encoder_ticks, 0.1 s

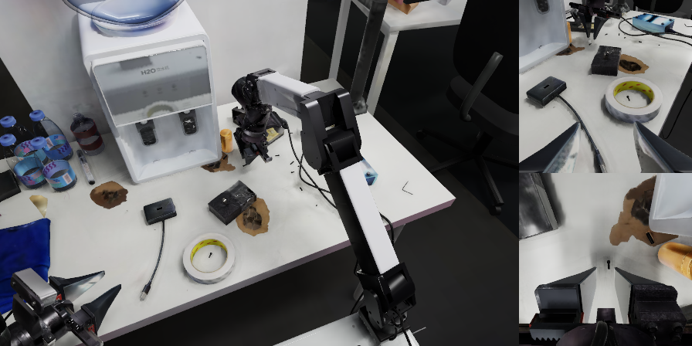R joints 7 138 123 -67 -9 90, 491 -208 34, 6 19 -98, 99 11 8, 20. L joints -3 35 12 -4 49 21, 207 149 146, 51 -80 -32, -84 -54 1, 39. Camera -121 3 706, 61 -25 -75, -38 -92 0
2123,3621,3443,1282,1943,3073,20,2015,2448,2189,2006,2604,2285,39

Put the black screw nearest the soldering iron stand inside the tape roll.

2125,3618,3439,1289,1936,3074,21,2015,2448,2189,2006,2604,2285,40
